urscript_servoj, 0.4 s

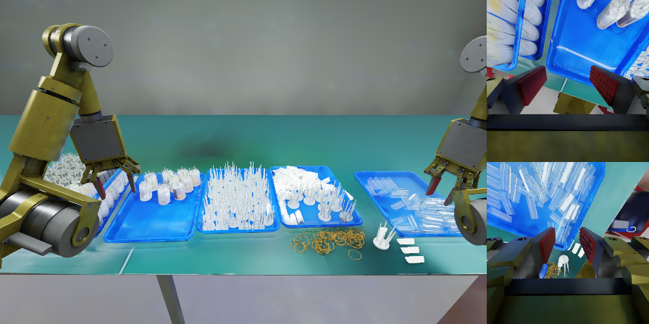R joints -15 80 -102 61 19 -135 -106, 538 -527 142, 0 -1 -100, -91 -40 0, 37. L joints -165 -103 104 -65 -16 139 -50, 533 330 158, 1 0 -100, 38 -93 0, 64. Torso joints 0. Base. Camera 54 0 543, 85 0 -52, 0 -100 0
servoj([-0.2592, 1.4038, -1.7777, 1.0730, 0.3369, -2.3504, -1.8531]) # right
rq_move(141) # right
servoj([-2.8863, -1.7943, 1.8161, -1.1403, -0.2763, 2.4332, -0.8770]) # left
rq_move(57) # left
set_torso([0.000])
set_base([0.000, 0.000, 0.0000])

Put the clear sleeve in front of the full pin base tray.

rq_move(137) # right
rq_move(50) # left
set_base([0.020, 0.001, 0.0000])
